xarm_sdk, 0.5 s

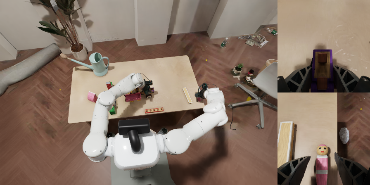R 463 -569 50, 49 6 -87, 13 -99 0, 46. L 517 -138 78, 6 -50 -87, -99 -11 0, 31. Camera -138 -21 1304, 46 -1 -89, -6 -100 -2
right.set_servo_cartesian([463.0, -569.1, 49.6, 179.8, -29.8, 7.5])
right.set_gripper_position(473)
left.set_servo_cartesian([516.7, -137.8, 77.5, -180.0, -30.0, -83.7])
left.set_gripper_position(326)

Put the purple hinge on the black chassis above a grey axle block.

right.set_servo_cartesian([463.0, -569.2, 49.6, 179.9, -29.8, 7.4])
right.set_gripper_position(475)
left.set_servo_cartesian([515.0, -135.6, 68.9, -180.1, -29.7, -83.5])
left.set_gripper_position(0)
